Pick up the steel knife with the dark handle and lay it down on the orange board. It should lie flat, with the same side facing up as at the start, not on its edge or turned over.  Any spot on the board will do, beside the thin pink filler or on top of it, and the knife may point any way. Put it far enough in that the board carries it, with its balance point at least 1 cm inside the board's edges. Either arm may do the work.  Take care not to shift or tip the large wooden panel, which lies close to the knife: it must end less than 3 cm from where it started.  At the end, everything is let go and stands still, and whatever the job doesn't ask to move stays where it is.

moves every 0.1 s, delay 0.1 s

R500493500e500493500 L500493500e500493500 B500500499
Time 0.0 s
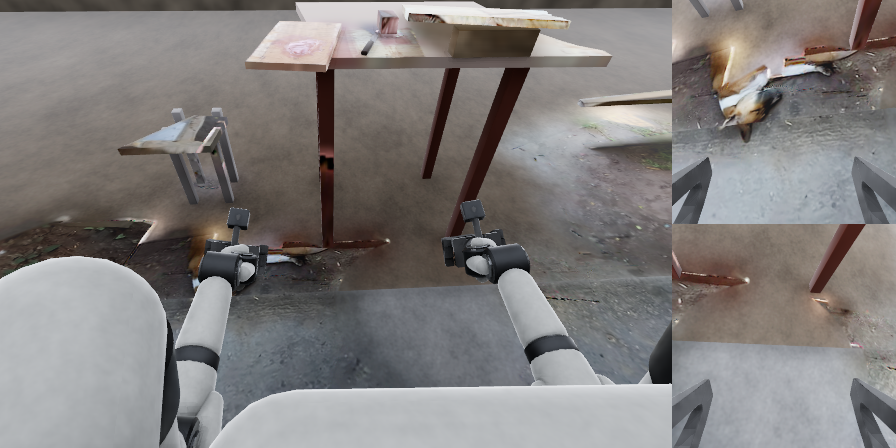C546 R580661385510566575598481504089e572606268 L441664380488569572599517500090e452607265

R503488499e501486500 L502487500e501487500
R503482498e501481499 L502481500e502481500
R502480499e500479499 L501479500e501479500
R502480499e500478499 L501479500e501478500
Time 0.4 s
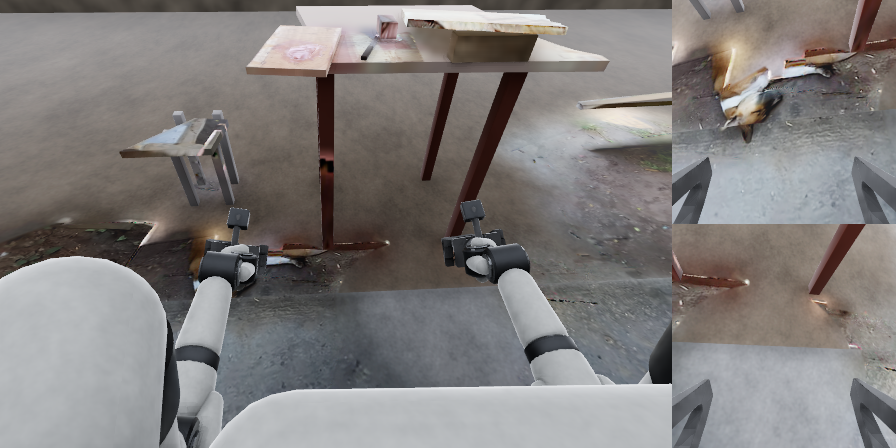C546 R580661385510566575598481504089e572607268 L441664380488569572599517500090e452608265

R502480498e501478499 L501479500e501478500
R502479499e501478499 L502479500e501478500
R502480499e500478499 L502479500e501479500
R502480499e500478499 L501479500e501479500
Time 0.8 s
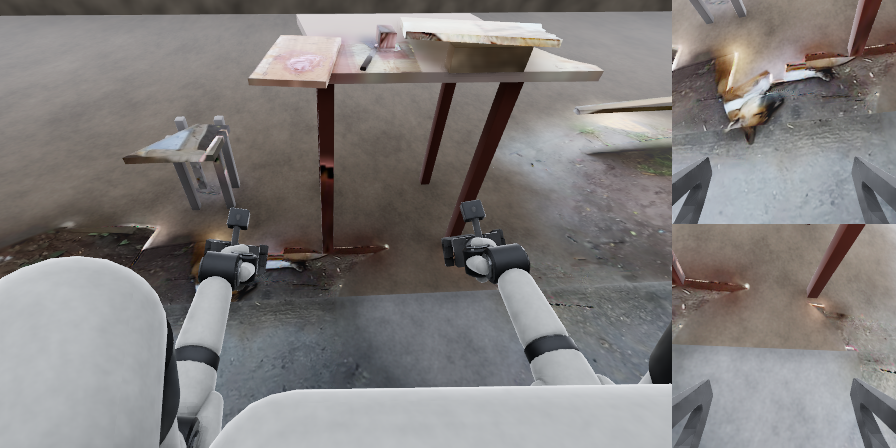C546 R580661385510566575598481504089e572607268 L441664380488569572599517500090e452608265

R502480498e501478499 L501479500e501478500
R502479499e501478499 L501479500e501478500
R502480498e500478499 L501479500e501479500
R502480499e500479499 L501479500e501479500
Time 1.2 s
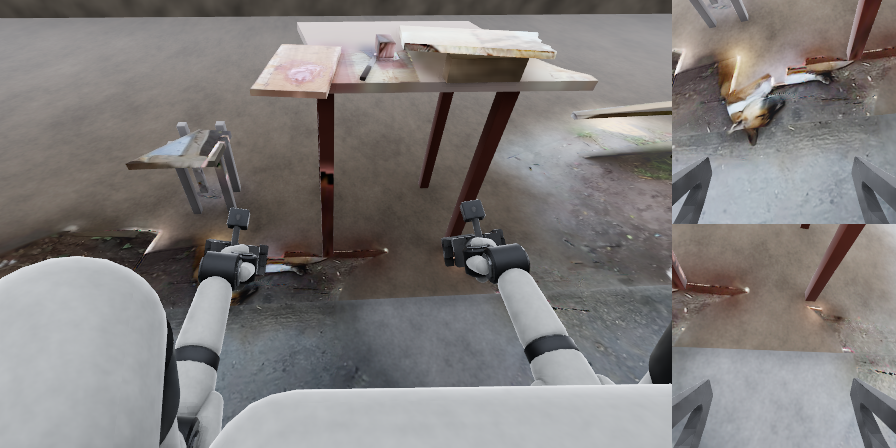C546 R580661385510566575598481504089e572607268 L441664380488569572599517500090e452608265

R502480498e501478499 L501479500e501479500
R502480498e501478499 L501479500e501478500
R502480499e500478499 L501479500e501478500
R502480499e500478500 L501479499e501478500
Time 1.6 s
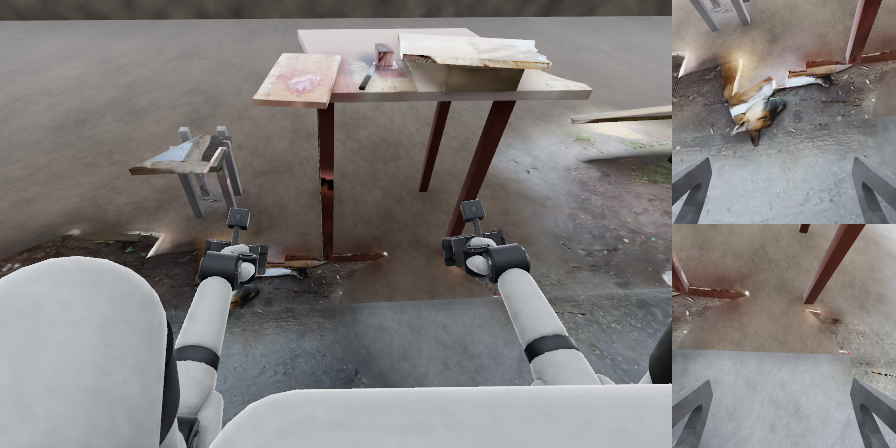C546 R580661385510566575598481504089e572607268 L441664380488569572599517500090e452608265

R502480498e501478499 L501480499e501479500
R502479499e501478499 L501479500e501479500
R502480499e500479499 L501479500e501479500
R502480498e500479499 L501479500e500478500
